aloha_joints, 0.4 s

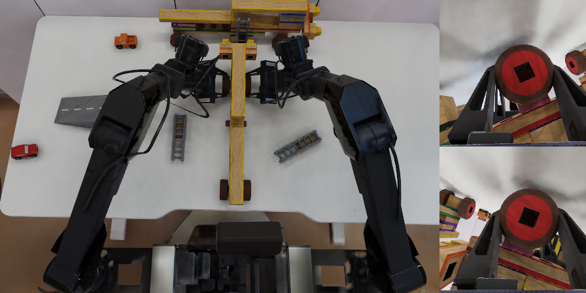R joints 22 148 -97 3 31 114, 485 -47 34, 28 65 -70, -93 0 -37, 51. L joints -26 149 -104 8 -25 -116, 485 20 34, 29 -63 -72, 92 -1 38, 51. Camera -1 33 954, 32 0 -95, 0 -100 0
[-0.446, 2.607, -1.823, 0.138, -0.436, -2.024, 0.53, 0.376, 2.577, -1.696, 0.056, 0.539, 1.986, 0.53]

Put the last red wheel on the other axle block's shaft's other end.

[-0.454, 2.611, -1.824, 0.141, -0.422, -2.040, 0.11, 0.383, 2.585, -1.703, 0.051, 0.538, 1.985, 0.10]
